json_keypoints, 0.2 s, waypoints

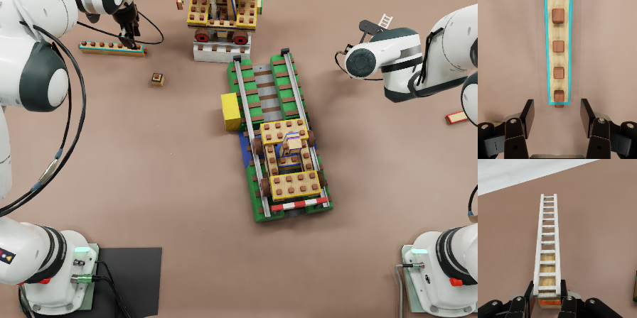R 633 -393 72, 60 -36 -71, -51 -86 0, 32. L 696 379 71, -2 1 -100, 100 -10 -2, 55. Camera -93 19 1035, 35 1 -94, 0 -100 -1
{"right": {"points": [560.9, -349.9, 157.7, 646.6, -370.7, 72.3, 620.1, -415.3, 72.4]}, "left": {"points": [698.5, 377.4, 191.2, 733.6, 374.9, 70.5, 659.3, 382.2, 71.9]}}

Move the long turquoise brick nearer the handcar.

{"right": {"points": [560.8, -350.0, 157.6, 638.5, -384.5, 72.2, 628.2, -401.8, 72.3]}, "left": {"points": [699.3, 376.8, 184.1, 735.7, 372.2, 63.8, 660.8, 378.9, 64.4]}}
